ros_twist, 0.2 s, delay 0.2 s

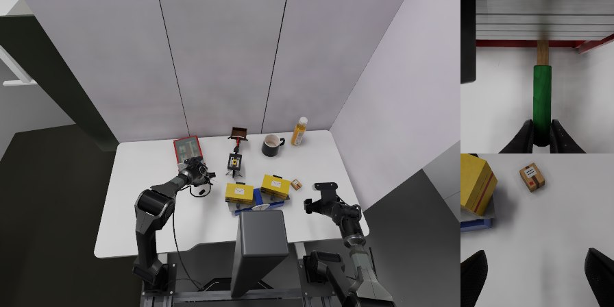R 212 -324 177, 52 2 -86, 3 -100 -1, 82. L 381 152 65, 23 6 -97, 24 -97 0, 13. Camera -127 34 1072, 55 -3 -84, -5 -100 0

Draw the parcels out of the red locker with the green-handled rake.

right_twist: {linear: {x: 0.000, y: 0.000, z: 0.000}, angular: {x: 0.00, y: 0.00, z: 0.00}}
right_gripper: {position: 0.082}
left_twist: {linear: {x: -0.002, y: 0.006, z: 0.001}, angular: {x: -0.03, y: 0.13, z: 0.02}}
left_gripper: {position: 0.000}
